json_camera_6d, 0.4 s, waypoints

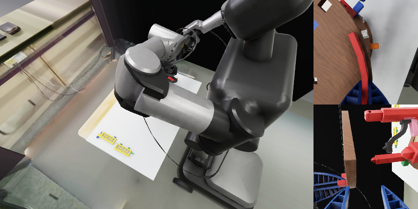R 66 -232 870, -58 77 -26, 11 39 91, 40. L 39 -146 776, 1 30 95, 98 20 -8, 8. Camera 910, 0 -51 -86
{"right": {"position": [0.066, -0.232, 0.870], "rotation": [-0.804, -0.505, 0.315, 0.114, 0.390, 0.914], "gripper": 0.040}, "left": {"position": [0.039, -0.146, 0.776], "rotation": [0.210, -0.933, 0.293, 0.978, 0.197, -0.075], "gripper": 0.008}}

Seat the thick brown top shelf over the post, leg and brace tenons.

{"right": {"position": [0.066, -0.232, 0.870], "rotation": [-0.804, -0.504, 0.316, 0.114, 0.391, 0.913], "gripper": 0.040}, "left": {"position": [0.044, -0.146, 0.799], "rotation": [0.196, -0.932, 0.304, 0.981, 0.186, -0.062], "gripper": 0.000}}
